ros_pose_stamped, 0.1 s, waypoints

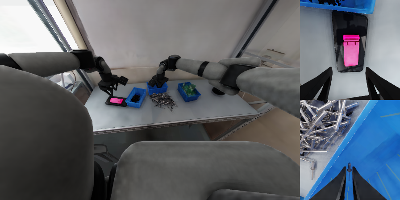R 585 -12 24, -1 -1 -100, 67 74 -1, 10. L 463 290 89, 1 0 -100, -99 16 0, 54. Base. Camera 65 61 430, 69 0 -72, 0 -100 0
right_pose: {position: {x: 0.5849, y: -0.0116, z: 0.0235}, orientation: {x: -0.360, y: -0.933, z: 0.004, w: 0.001}}
right_gripper: {position: 0.0098}
left_pose: {position: {x: 0.4629, y: 0.2896, z: 0.0895}, orientation: {x: -0.648, y: 0.761, z: -0.001, w: 0.003}}
left_gripper: {position: 0.0539}
base: {forward: 0.0000, left: 0.0000, turn_left: 0.000}

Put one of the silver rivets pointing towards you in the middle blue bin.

right_pose: {position: {x: 0.5857, y: -0.0111, z: 0.0249}, orientation: {x: -0.361, y: -0.933, z: 0.006, w: 0.000}}
right_gripper: {position: 0.0119}
left_pose: {position: {x: 0.4632, y: 0.2897, z: 0.0892}, orientation: {x: -0.651, y: 0.759, z: -0.002, w: 0.009}}
left_gripper: {position: 0.0551}
base: {forward: -0.0001, left: 0.0000, turn_left: 0.000}
